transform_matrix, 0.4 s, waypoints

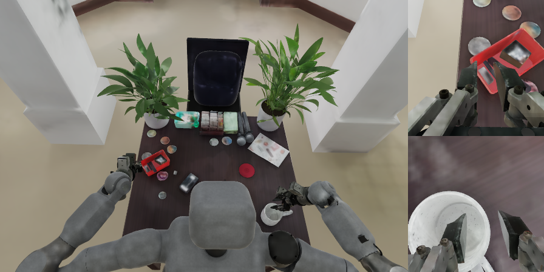R 264 -305 83, 14 40 -91, 94 -34 0, 37. L 427 373 169, 71 1 -70, 1 -100 0, 19. Camera -154 47 1286, 56 0 -83, 3 -100 2
right matrix: 0.312 0.939 0.143 0.264 0.850 -0.343 0.399 -0.305 0.424 -0.003 -0.906 0.083; gripper: 0.037
left matrix: 0.704 0.013 0.710 0.427 0.008 -1.000 0.010 0.373 0.710 -0.002 -0.704 0.169; gripper: 0.019

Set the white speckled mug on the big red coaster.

right matrix: 0.313 0.939 0.145 0.265 0.850 -0.345 0.397 -0.307 0.423 -0.001 -0.906 0.062; gripper: 0.036
left matrix: 0.704 0.013 0.710 0.426 0.007 -1.000 0.011 0.373 0.710 -0.002 -0.704 0.169
